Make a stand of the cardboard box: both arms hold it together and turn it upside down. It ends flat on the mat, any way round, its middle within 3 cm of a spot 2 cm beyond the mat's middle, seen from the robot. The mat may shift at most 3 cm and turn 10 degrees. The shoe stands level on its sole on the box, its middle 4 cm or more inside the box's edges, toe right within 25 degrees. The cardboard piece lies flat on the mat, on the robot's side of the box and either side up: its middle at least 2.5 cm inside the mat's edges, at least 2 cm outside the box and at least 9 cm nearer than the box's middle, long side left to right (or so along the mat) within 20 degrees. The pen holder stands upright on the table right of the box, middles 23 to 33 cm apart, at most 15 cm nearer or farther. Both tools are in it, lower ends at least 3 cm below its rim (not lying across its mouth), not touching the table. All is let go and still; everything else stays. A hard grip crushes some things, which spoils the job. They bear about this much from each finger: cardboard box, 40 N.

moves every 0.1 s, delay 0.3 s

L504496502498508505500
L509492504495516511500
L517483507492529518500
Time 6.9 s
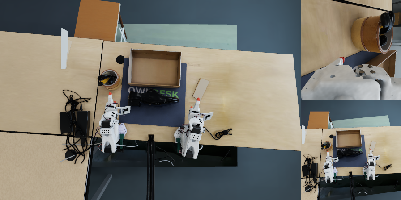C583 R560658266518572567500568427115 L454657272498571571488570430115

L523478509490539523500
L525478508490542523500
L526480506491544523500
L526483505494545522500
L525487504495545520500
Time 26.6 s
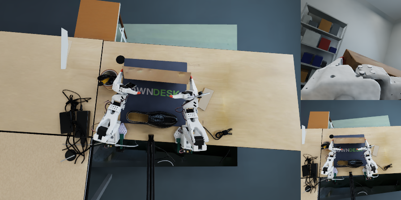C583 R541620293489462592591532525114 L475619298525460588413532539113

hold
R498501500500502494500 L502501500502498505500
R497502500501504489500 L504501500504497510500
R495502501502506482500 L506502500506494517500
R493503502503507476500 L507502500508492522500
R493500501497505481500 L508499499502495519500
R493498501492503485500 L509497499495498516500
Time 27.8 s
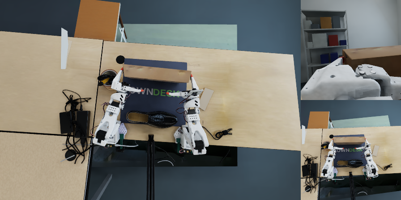C583 R541621294489481598599494510114 L477620300526479594404493525113

R495496499477500503500 L509494497478502499500
R495501501476501503500 L509498498476502500500
R495503502476501502500 L509499499476501501500
R496505503477502502500 L510502500478501501500
R496508504478502501500 L510506502478500501500
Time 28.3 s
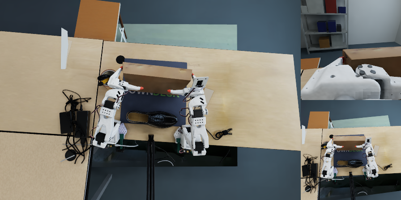C583 R541618295493522597600502507114 L477617300526520595403503526113

R497511505479502501500 L510509502479500502500
R497511504480502501500 L510509502481500502500
R497510504484501500500 L510508501486501501500
R496508504487501500500 L509506501492502501500
R498513508491504504500 L509512505495505504500
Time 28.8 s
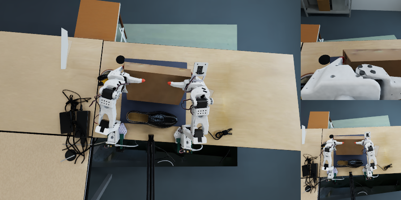C583 R542622297498560580600505499114 L477621303520558579402509518113

R499518512495507506500 L509518509497507507500
R500522516496509508500 L508524513498510510500
R501525520495512510500 L507527517500512512500
R502528520495512510500 L506532516499513513500
R502530518496511509500 L505532515499512513500
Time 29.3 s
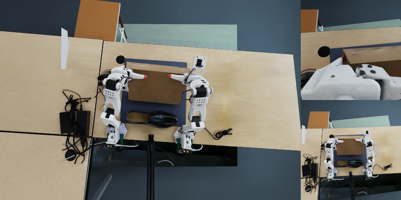C583 R543628301501572569599510488114 L479627307518569570402504521113

R501534514494509508500 L503536511495512513500
R501539510490508506500 L502541508492511513500
R500536507490506504500 L501538505493510511500
R500532506492504503500 L500532504495509509500
R499529503493503502500 L500528502495505506500
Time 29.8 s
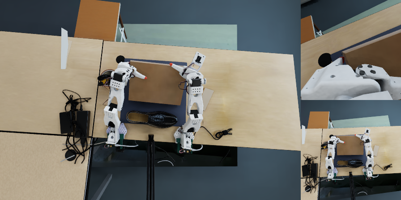C583 R545643311503578563591524466114 L480644315516575564411482543113

R499528500493502501500 L500527500494502504500
R498525499493501501500 L499529499492501503500
R498524498493501501500 L499526498492500503500
R498518499495500500500 L499519499494499502500
R498513499497500500500 L499513499497499501500
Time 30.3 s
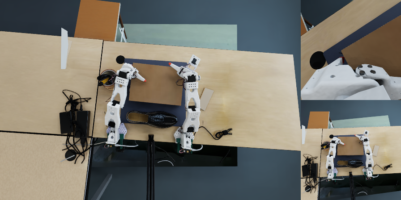C583 R546658314504585553588522458114 L480659317513582556419476554113

R501508498 L495507499497498500500
R505504498498501499500 L492504499497496500500
R508504497497501499500 L488503500497494500500
R512504497497502499500 L485503500496493500500
R511505497497502499500 L486503500497494500500
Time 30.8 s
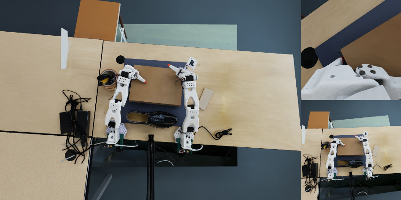C583 R546664314504587549588520457114 L481665317512585551420478555113

R508504497496502499500 L488501501498495500500
R507503497497502499500 L489502501498495500500
R507503497497502500500 L489502502498495500500
R507502498498502500500 L489501501499495500500
R507502498 L489502501499495500500
